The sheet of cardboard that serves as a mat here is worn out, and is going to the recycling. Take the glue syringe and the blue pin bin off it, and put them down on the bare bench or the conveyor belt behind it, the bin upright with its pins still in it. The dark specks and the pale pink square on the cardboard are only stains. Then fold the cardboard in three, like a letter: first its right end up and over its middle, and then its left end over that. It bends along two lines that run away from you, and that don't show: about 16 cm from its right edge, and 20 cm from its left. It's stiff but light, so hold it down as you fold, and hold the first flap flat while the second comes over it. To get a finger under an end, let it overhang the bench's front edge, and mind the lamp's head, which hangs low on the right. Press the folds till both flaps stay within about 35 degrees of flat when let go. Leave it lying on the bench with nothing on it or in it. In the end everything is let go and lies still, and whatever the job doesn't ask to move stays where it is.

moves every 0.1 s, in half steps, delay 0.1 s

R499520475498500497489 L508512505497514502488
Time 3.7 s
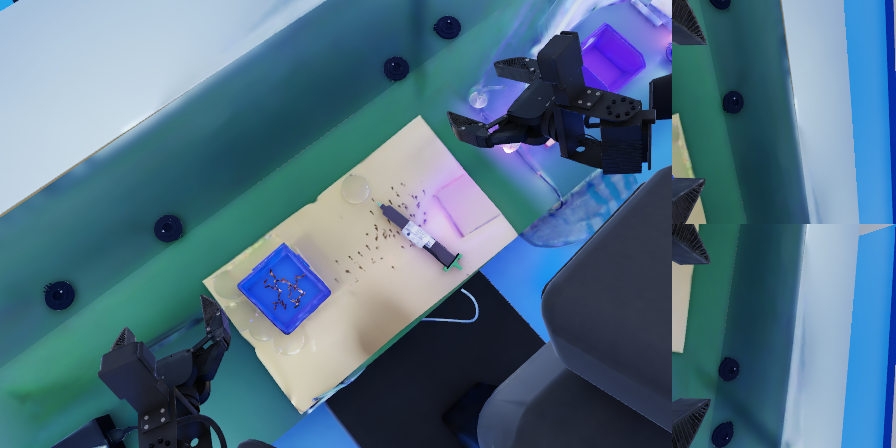C576 R550679350440558555568500573108e651663275 L442682268470559575592497539108e519670176

R498540447494498494489 L513524511494528501488
R493564411490496492474 L520542509489540502472
R494576398489496490479e544462473 L523548512488546503478
R492584383487494489472e541464480 L526554512488550503467
R496588385487496487481 L524552513488550503477
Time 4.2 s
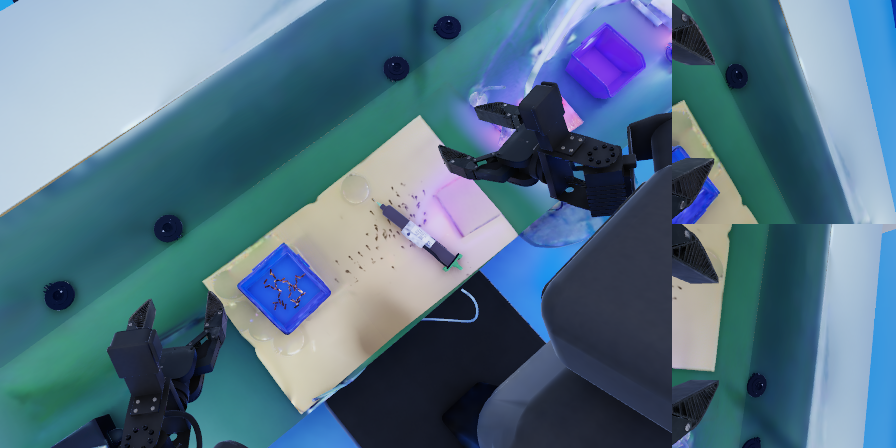C576 R549693333444564553568498573078e657658268 L447690273497563577600501503076e507664169

R494588382486496488485 L524554513488550503473
R492584383485494490492 L525552515488552503482
R494584386488496491500e509490488 L526556517488550503487
R495582388489496490500 L528558518488550503494
R495572400490496492500 L530558519488550503500
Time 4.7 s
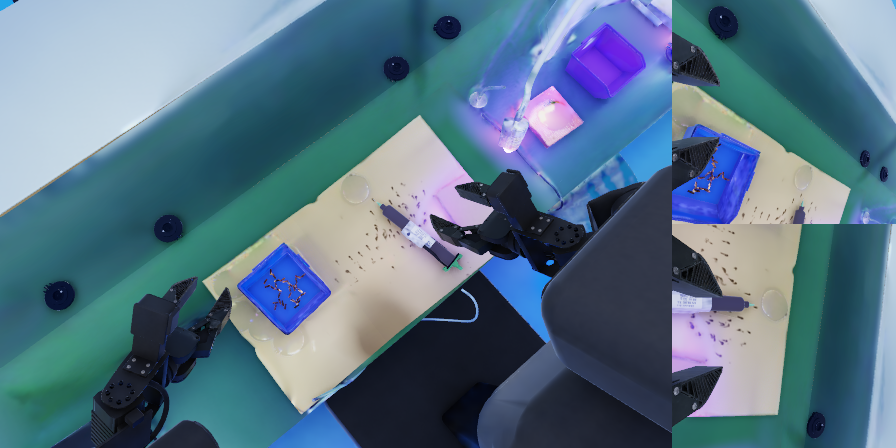C576 R548712310449573547567499575063e660654264 L454703276526570566592502462048e491657167

R495558419491498494500 L526558519489550505500
R498532454493498497500 L522548517490544503500
R499510482 L515540514490536503500
L508520509495518503500
L500506504
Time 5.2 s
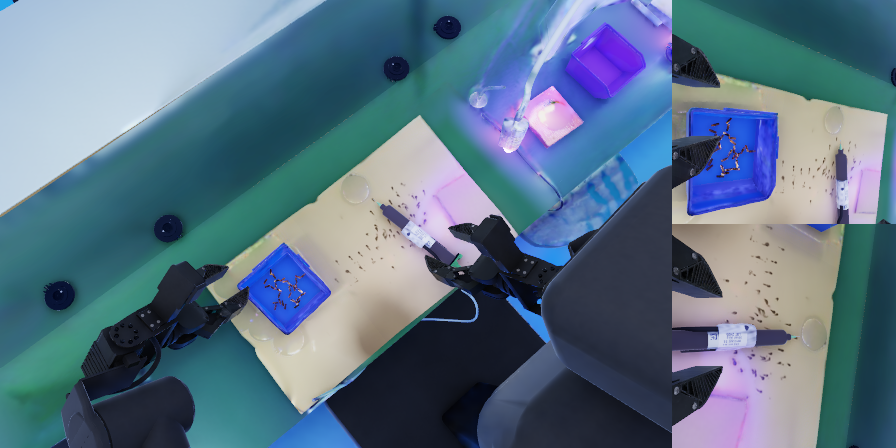C576 R547721297451576542565500576063e659655261 L460715280545576546571500430046e477655177

hold
hold
R487522510 L510522513
R476544522500498500500 L523542526
R470556535 L538554535501498497500
R466558540502498499500 L538558540
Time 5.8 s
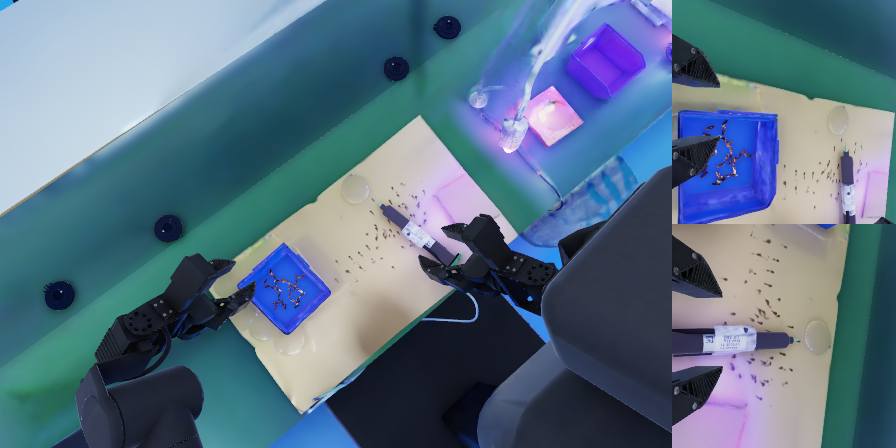C576 R544727299451577541564500577063e656657262 L463720283544577546572500430046e477657180

R470546532 L533548531
R474532527 L526536524
R486516515501502502460 L510518513500498500460
R494504509501500502460 L505506504500498500460
R498502501500500500460 L501500502500500500465
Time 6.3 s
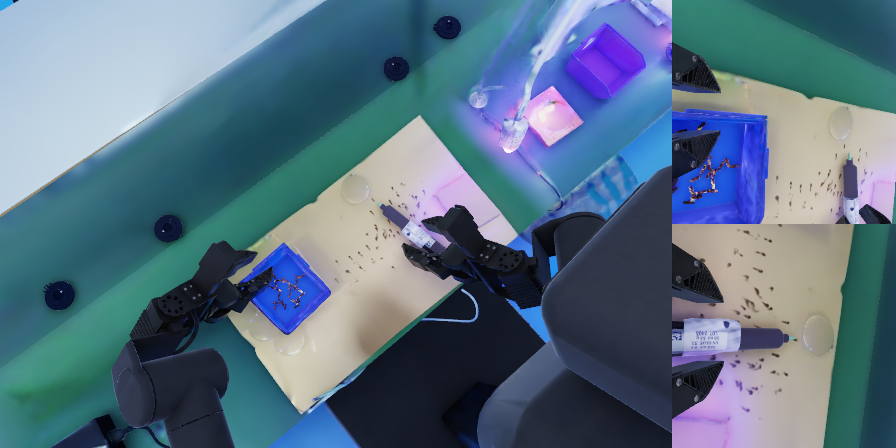C576 R539736304450577541564500577045e650663265 L469730289544577546572500431026e480662186

R499500503502500499466 L501500502500500500484
R499500503502500499469
R499500503502500499469
R500500500500500500469
hold
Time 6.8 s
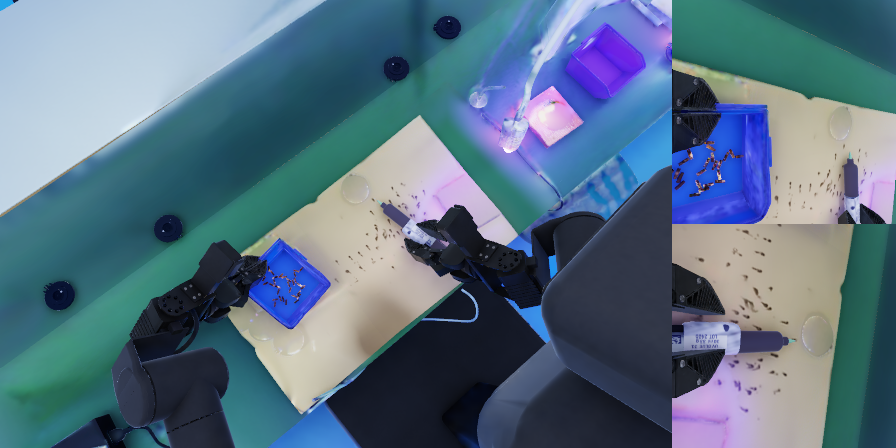C576 R539736304450576541564500577032e650663265 L469729289545577546572500431004e480661186

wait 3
R498480504 L498480504
R494460506 L495460508
R491446512 L494448509
R491446512 L492446507
R493466511 L494466506
R495484508 L497486502
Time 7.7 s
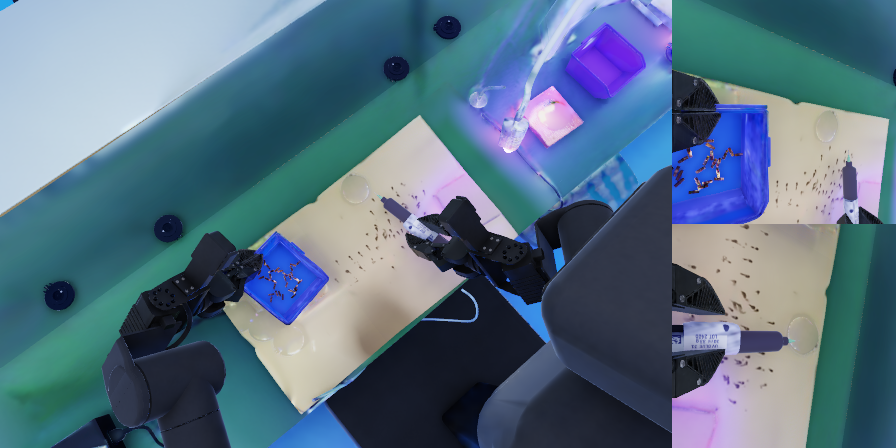C576 R538726306451577541564500577032e649663265 L467720291544577547573500431003e479660185

R499496503 L501496497
R498496501 L501496497
R498496501 L501496497
R498496501 L501496497
hold
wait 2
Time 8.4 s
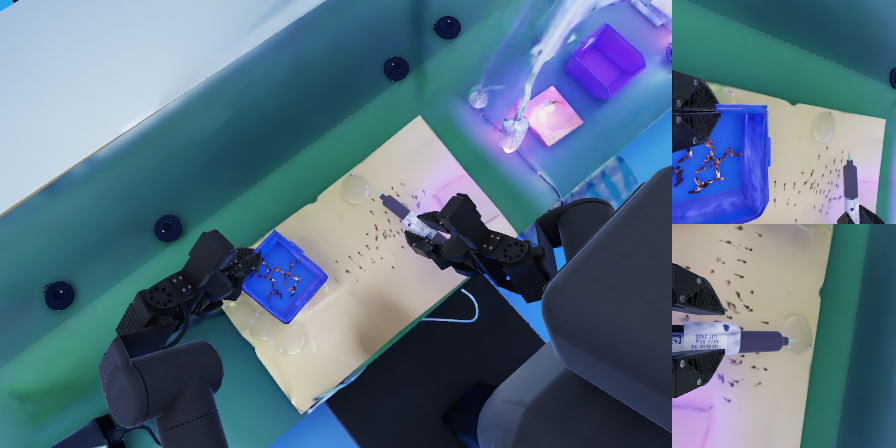C576 R538726306450577541564500577032e648664267 L467720291544577547573500431003e479661186

hold
R480500529500490500490 L475500529500484500498
R460500557500480500490 L452500555500470500498
R440496602504474500490 L431496586503456501498
R429496618504468500490 L420496603503446501498
R423492631505466501490 L416494612502444499498
R424492633505464501490 L416494612502444499498
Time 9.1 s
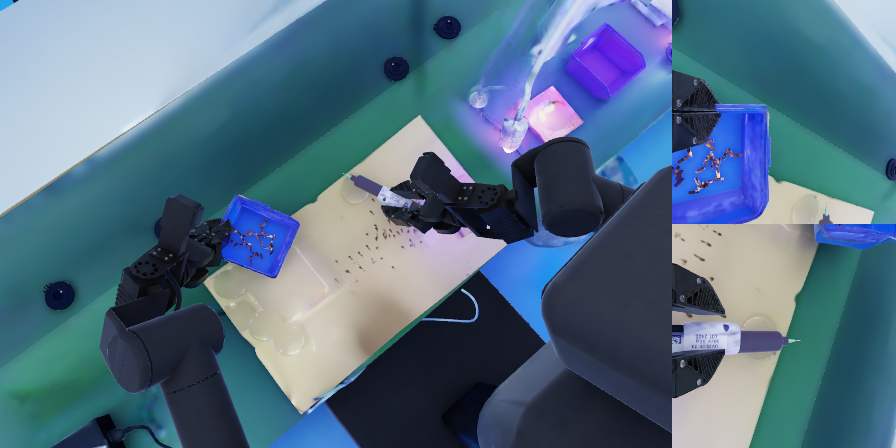C576 R525727322442577527544502590032e638668286 L451720308524577559592500462003e481665200

R423494628504464500490 L414494613503444501498
R422494627504464500490 L416494612502444499498
R422494627504464500490 L422504603502454499498
R425496627506466499490 L430512596502466499498
R426496625506466499490 L448528569502482499498e478456579
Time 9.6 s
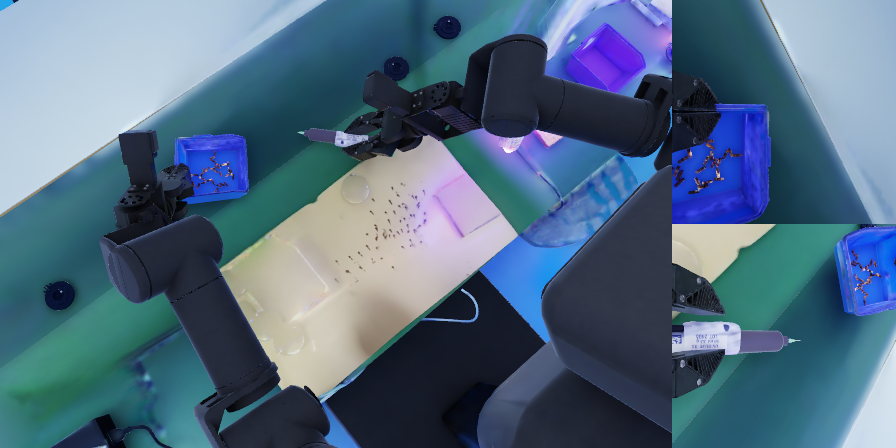C576 R505726350436576506511502599032e622660320 L429722334494577564600501508003e484664229

R427498619504466500490 L466534551e469454554
R434510610503474498490 L476534522
R442526601503482498490 L489526509
R456536571502490499490 L501510509
R473542552 L504504502
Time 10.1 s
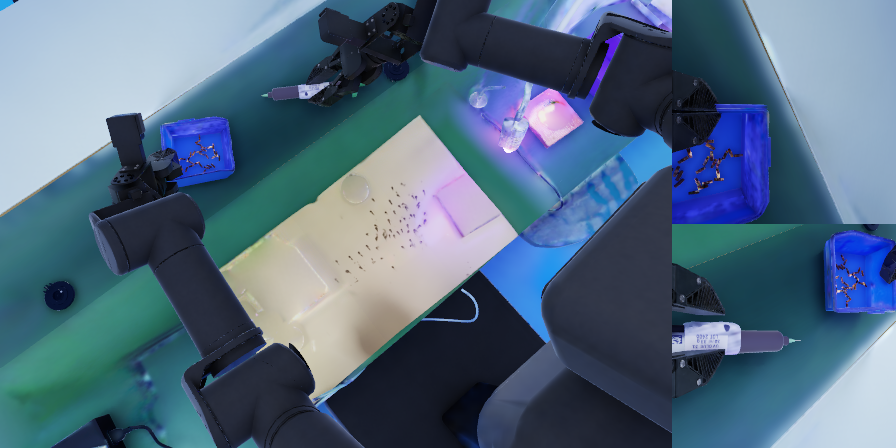C576 R488729376435576491487500599032e595649333 L422729343491576564599500513003e480656240

R488538526 L504504500
R497528511 L503504501e486494492
R503514505 L503504501e486494492
R504506502 L498502497
L501504497
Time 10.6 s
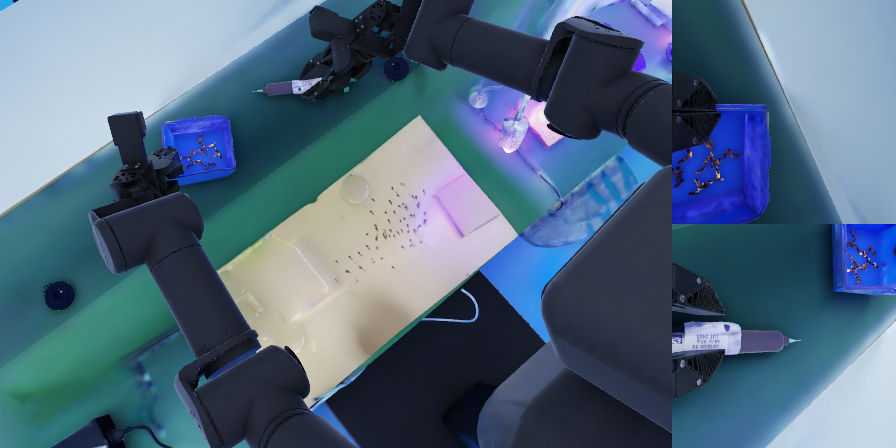C576 R485736381436576492487500599032e580645330 L422729343492576564599500513003e478656240

L502504499
L503504501
L502504499
hold
hold
